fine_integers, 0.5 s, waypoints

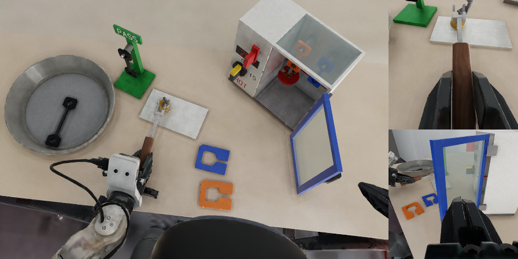R 218 -216 159, 51 86 -10, 86 -51 -1, 0. L 233 166 37, 90 -7 -43, -8 -100 0, 18. Camera 72 32 681, 34 7 -94, 19 -98 0
21813,-21606,15901,-16867,-9463,-15162,0,23326,16586,3652,26165,-1041,16556,1779

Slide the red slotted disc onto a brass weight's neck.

21812,-21591,15894,-16862,-9456,-15157,0,22765,16580,4324,26081,-916,16852,0
